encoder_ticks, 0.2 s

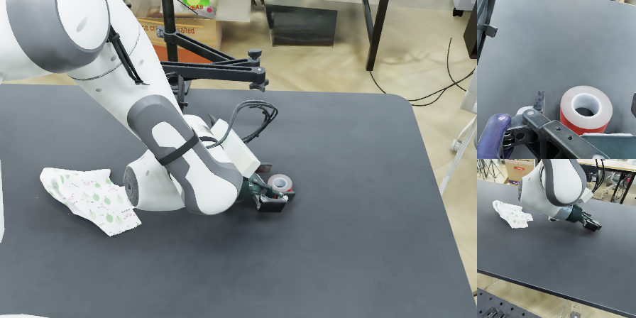R joints 10 42 -24 -122 -130 140 -5, 579 -262 30, 54 -72 -43, -80 -60 0, 88. Camera -120 -271 794, 70 10 -71, 14 -99 0
2164,2528,1780,655,570,3641,1990,88

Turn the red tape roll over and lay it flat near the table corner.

2151,2540,1791,667,568,3643,1994,88
